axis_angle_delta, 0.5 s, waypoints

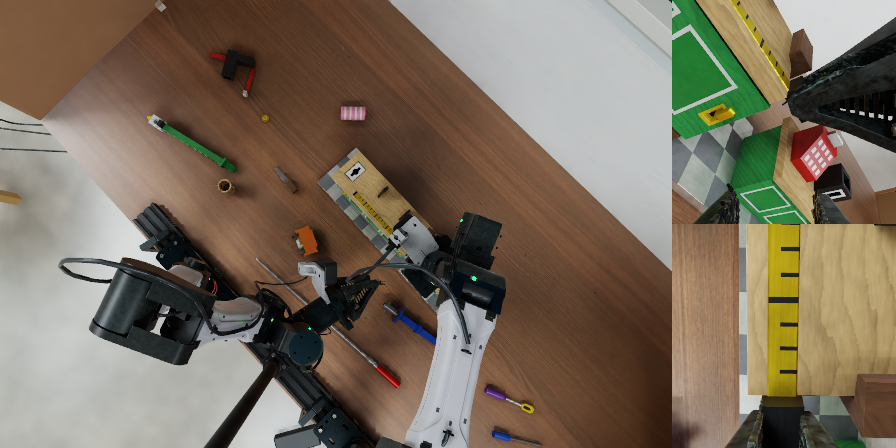R 359 -34 124, 1 29 -96, 100 -3 0, 14. L 257 -6 124, 96 -20 -20, 8 -49 87, 28. Camera 236 56 911, 7 8 -99, 72 -69 -1

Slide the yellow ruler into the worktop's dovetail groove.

right position: 0.0 0.0 0.0; rotation: -0.53 0.83 0.19 0.2; gripper: 3.0
left position: 1.2 0.1 0.8; rotation: 0.68 0.17 -0.72 6.6; gripper: 5.4
